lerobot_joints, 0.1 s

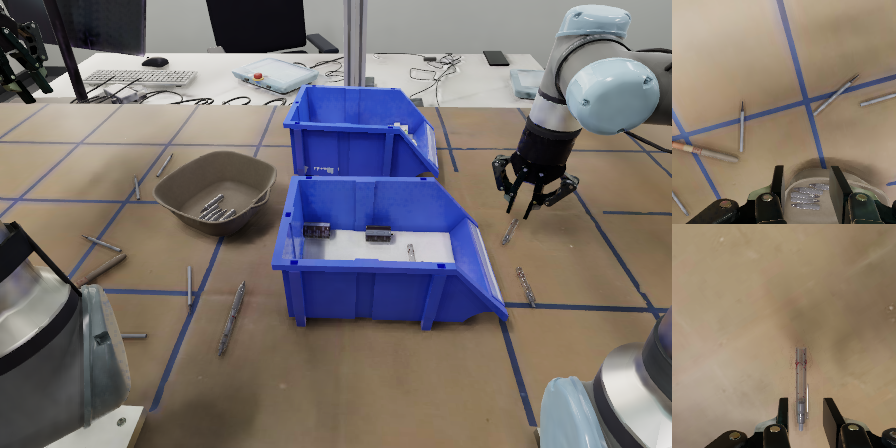R joints 81 -78 123 -136 -90 23, 483 -315 61, 0 0 -100, -53 -85 -1, 27. L joints -55 -100 -92 -86 79 -39, 530 522 254, 0 -23 -97, 97 -26 6, 34. Camera -68 -18 508, 74 5 -67, 5 -100 -2
{"right_j1.pos": 81.0, "right_j2.pos": -78.2, "right_j3.pos": 123.1, "right_j4.pos": -135.7, "right_j5.pos": -89.8, "right_j6.pos": 23.2, "right_grip.pos": 31, "left_j1.pos": -55.2, "left_j2.pos": -99.6, "left_j3.pos": -91.7, "left_j4.pos": -85.9, "left_j5.pos": 79.4, "left_j6.pos": -39.4, "left_grip.pos": 38}

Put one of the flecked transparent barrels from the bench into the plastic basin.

{"right_j1.pos": 81.1, "right_j2.pos": -77.7, "right_j3.pos": 123.4, "right_j4.pos": -136.5, "right_j5.pos": -90.1, "right_j6.pos": 22.9, "right_grip.pos": 31, "left_j1.pos": -55.2, "left_j2.pos": -99.6, "left_j3.pos": -91.7, "left_j4.pos": -85.9, "left_j5.pos": 79.4, "left_j6.pos": -39.4, "left_grip.pos": 38}
